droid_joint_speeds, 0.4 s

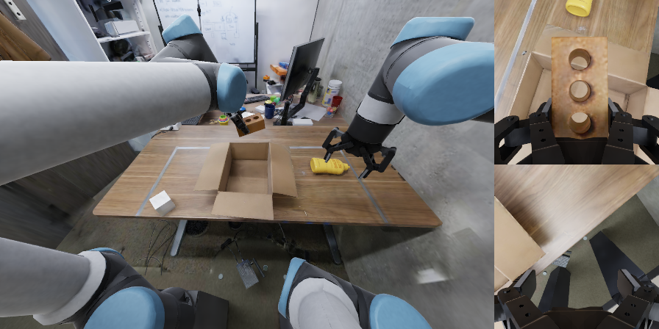R joints -204 -116 116 -88 -89 18, 328 -244 299, -3 2 -100, -66 -75 0, 85. L joints -207 -93 104 -120 -110 44, 498 46 330, 12 -44 -89, -97 -26 0, 48. Camera 32 17 615, 69 3 -72, 2 -100 -2

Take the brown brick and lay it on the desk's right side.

[0.28, 0.43, -0.50, 0.15, 0.35, 0.69, 0.00, 0.00, 0.00, 0.00, 0.00, 0.00, 0.00, 0.91]
